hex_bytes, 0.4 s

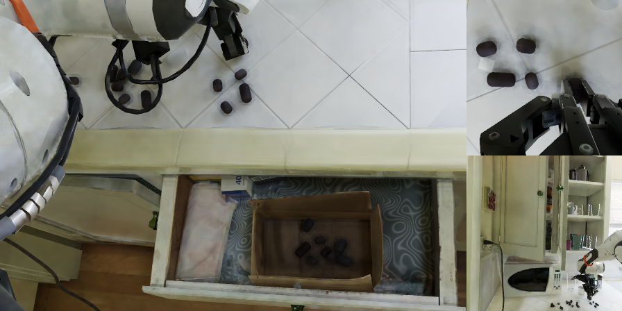R -179 692 402, 0 100 0, -26 0 97, 15. Camera 711, -25 92 31, 97 26 0

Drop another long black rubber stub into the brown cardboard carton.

80678D68E7F37FB7CDFFF
